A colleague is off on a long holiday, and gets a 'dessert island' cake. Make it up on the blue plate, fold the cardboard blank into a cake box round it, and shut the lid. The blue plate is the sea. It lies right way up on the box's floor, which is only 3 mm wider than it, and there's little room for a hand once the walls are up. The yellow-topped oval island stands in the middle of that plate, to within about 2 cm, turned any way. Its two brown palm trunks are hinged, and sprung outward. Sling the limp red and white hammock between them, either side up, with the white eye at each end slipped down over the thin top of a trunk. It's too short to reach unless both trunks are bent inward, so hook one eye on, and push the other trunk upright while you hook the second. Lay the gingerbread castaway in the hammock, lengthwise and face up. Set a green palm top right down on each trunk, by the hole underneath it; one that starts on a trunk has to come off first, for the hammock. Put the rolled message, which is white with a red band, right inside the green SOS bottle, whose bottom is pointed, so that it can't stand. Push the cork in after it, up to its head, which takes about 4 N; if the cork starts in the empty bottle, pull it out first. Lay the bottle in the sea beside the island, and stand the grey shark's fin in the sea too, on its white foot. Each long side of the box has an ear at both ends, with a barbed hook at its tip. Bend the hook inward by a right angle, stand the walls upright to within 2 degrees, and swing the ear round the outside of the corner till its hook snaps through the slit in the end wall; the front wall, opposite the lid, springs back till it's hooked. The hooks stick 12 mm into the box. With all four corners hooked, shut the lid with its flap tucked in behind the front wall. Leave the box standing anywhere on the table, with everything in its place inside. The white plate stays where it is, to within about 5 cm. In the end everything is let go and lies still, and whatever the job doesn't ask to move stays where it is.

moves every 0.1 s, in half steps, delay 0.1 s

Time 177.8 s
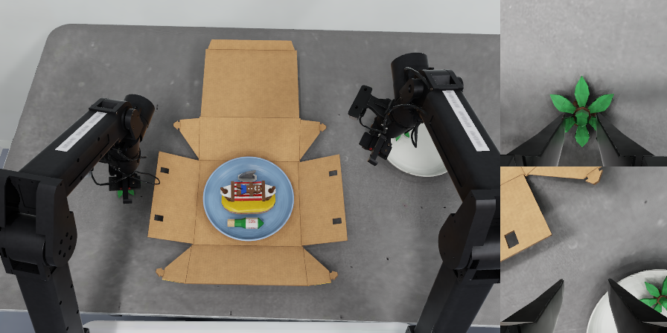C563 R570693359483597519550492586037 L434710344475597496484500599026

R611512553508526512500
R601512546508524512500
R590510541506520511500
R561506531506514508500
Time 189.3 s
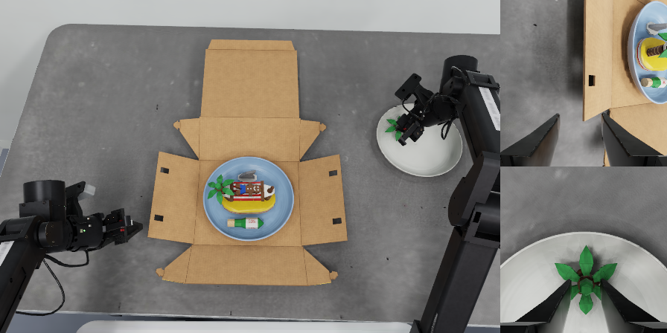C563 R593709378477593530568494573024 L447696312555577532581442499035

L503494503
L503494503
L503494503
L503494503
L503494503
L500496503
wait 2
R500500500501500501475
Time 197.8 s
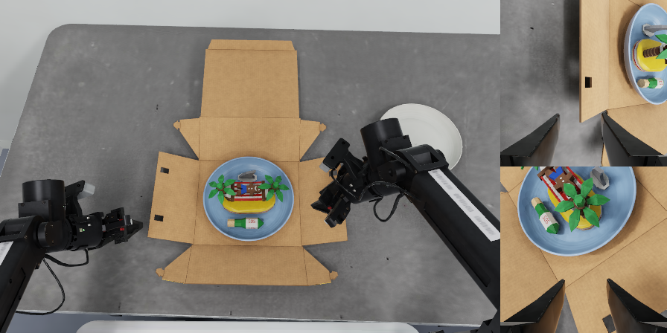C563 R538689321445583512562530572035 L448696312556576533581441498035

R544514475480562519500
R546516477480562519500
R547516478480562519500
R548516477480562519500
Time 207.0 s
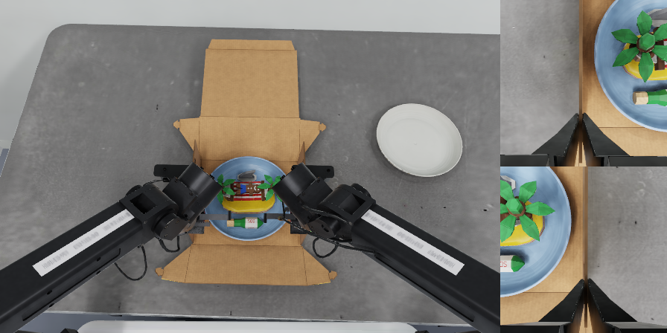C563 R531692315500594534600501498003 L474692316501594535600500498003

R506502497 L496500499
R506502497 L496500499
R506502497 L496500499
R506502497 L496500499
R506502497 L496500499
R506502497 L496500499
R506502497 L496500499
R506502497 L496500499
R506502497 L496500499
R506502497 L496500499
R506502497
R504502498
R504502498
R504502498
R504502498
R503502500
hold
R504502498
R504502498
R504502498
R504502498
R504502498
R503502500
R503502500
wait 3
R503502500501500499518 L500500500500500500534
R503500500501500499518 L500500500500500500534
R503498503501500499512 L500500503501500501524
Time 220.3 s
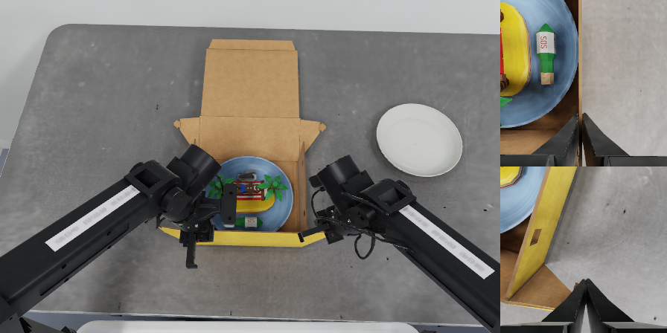C563 R544696311493598519595500532000 L484692308527596500497501400003

R511496461
R494494462
R477498471
R468500484
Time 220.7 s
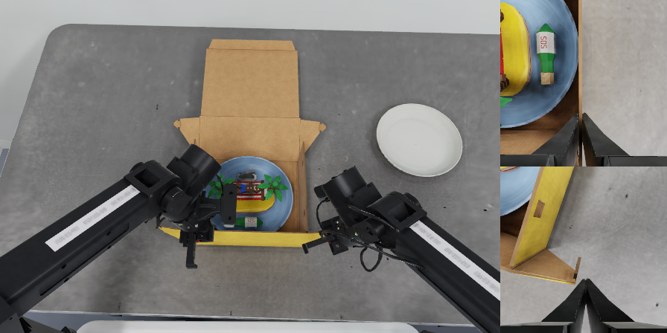C563 R543695305492598519594501533000 L484692308527596500497501400003

R467500492
R481500497
R494500497
hold
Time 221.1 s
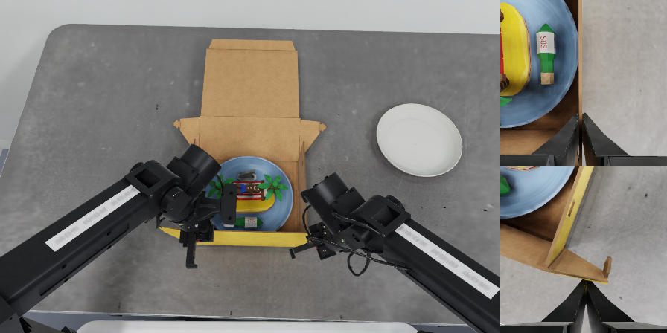C563 R539695304493598519594501533000 L484692308527596500497501400003

hold
R502500515500504500500
R506500532
R499500543
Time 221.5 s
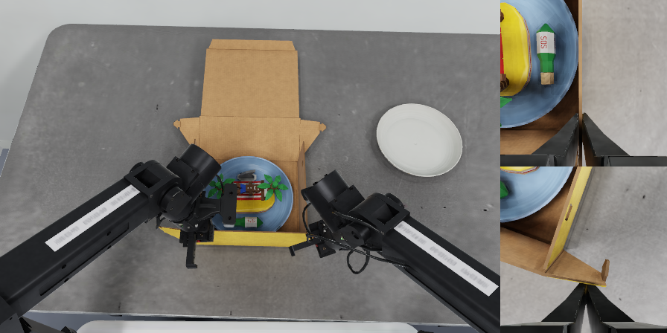C563 R540695306493598519595501531000 L484692308527596500497501400003

R489498544
R482498538
R479498532
R477498522
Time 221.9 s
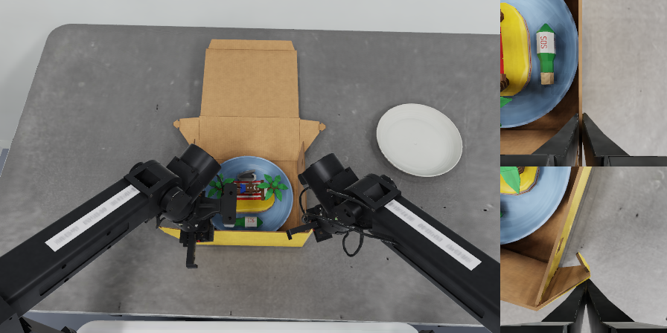C563 R538695312494598518595500531000 L484692308527596500497501400003

R477498517
R478498512
R476498511
R475498507
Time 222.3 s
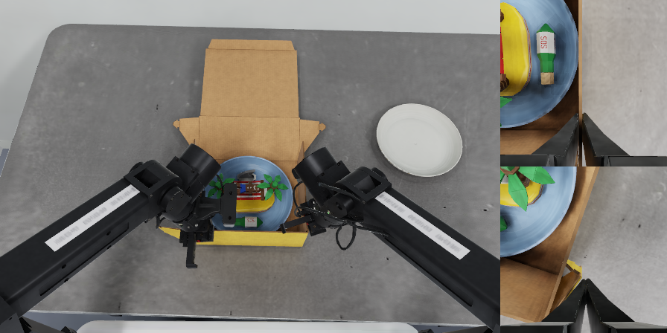C563 R536695315495598519595499531000 L484692308527596500497501400003

R475498504
R473498503
R470500503
R469500504499498507500
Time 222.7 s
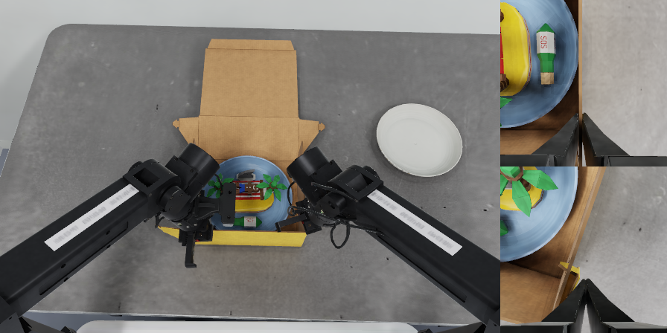C563 R535695315498598520595496530000 L484692308527596500497501400003

R470498503500498508500
R479498502501498511500
R487498502501498511500 L504500501
R497488500499498510500
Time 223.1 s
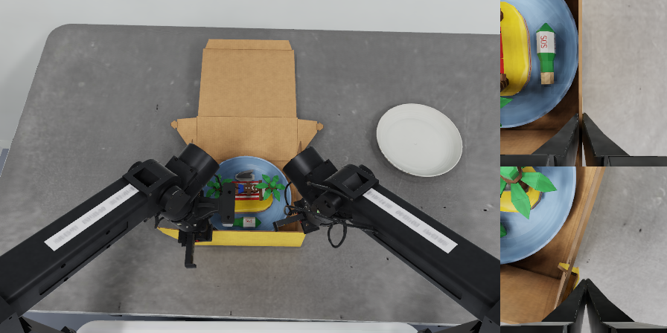C563 R534695315498598520596496529000 L484692308526597500498500400003

R507478498500496508500
R505462494499508507500
R499452489496520504500
R495468482492538503500
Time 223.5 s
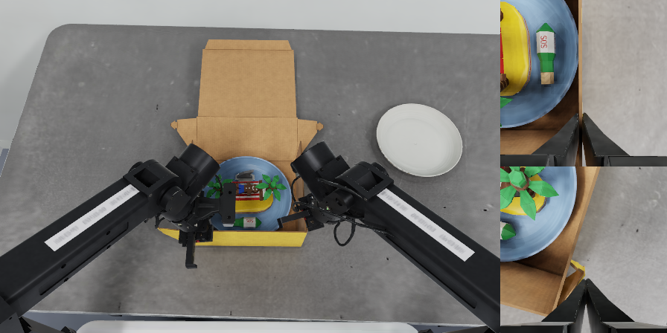C563 R535689315494598520596500527000 L484692307526596500498500400003

R496488475490552502500
R500500479492544500500
R501500487494532500500
R501500493497518500500
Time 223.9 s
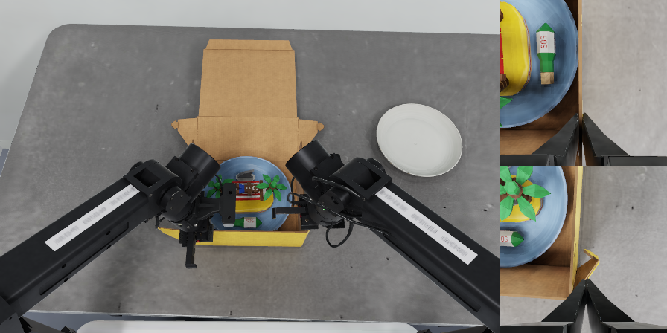C563 R534686312497598517600503500000 L484692308526596500498501400003

R501502496499508499500
hold
hold
hold
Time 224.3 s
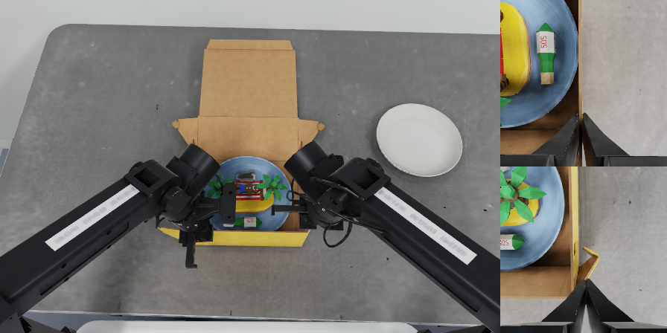C563 R533686311497598517600503497000 L484692308526596500498501400003

hold
R501502499499500499540
R501502499500500500540
R500500500500500500540
R500498500500500500525
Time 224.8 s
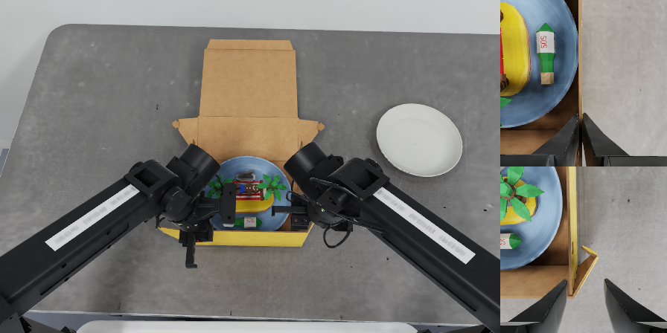C563 R534687311498599516600502497044 L484692308526596500498501400003

R499498501501500501511
hold
hold
hold
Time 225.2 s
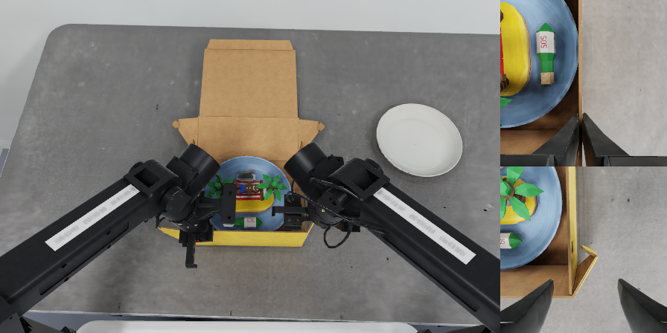C563 R534687311498599517600503497055 L484692308526596500498501400003

hold
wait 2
R502514504
R503530508499498499500
R499536510
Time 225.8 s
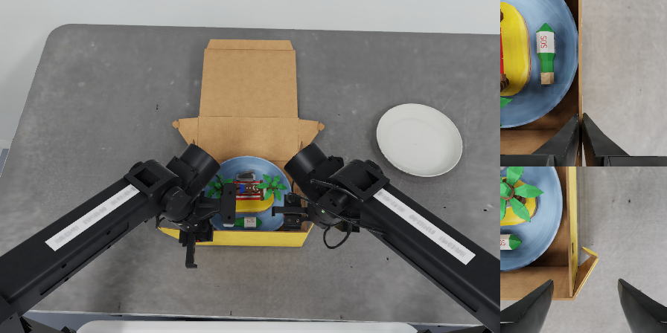C563 R534689312498599517600502496055 L484692308526596500498501400003

R493538510
R483522506
R475508504
R482500502
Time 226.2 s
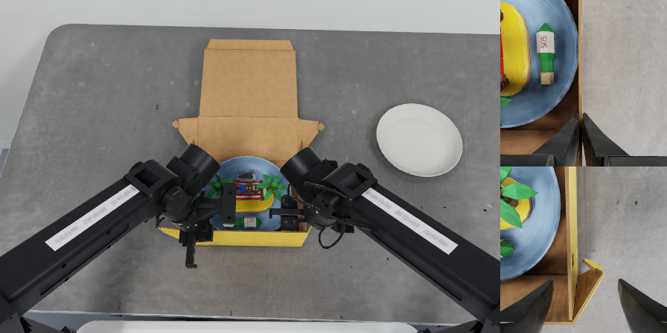C563 R532694313498599516600502497055 L484692308526596500498501400003

R493502502
hold
hold
R501500501500500500460
